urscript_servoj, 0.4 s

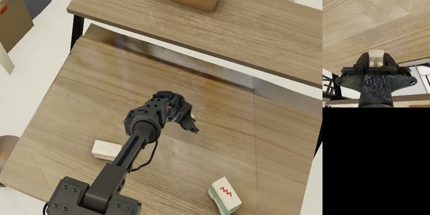R joints 2 9 25 -18 34 39, 362 -15 82, 40 -19 -89, 41 91 -1, 29. Camera 4 -102 847, 42 16 -89, 36 -93 0
servoj([0.0319, 0.1494, 0.4323, -0.3168, 0.5862, 0.6866])
rq_move(121)

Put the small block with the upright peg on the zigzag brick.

servoj([-0.3035, -0.1560, 0.6875, -0.1879, 0.6034, 0.4488])
rq_move(182)
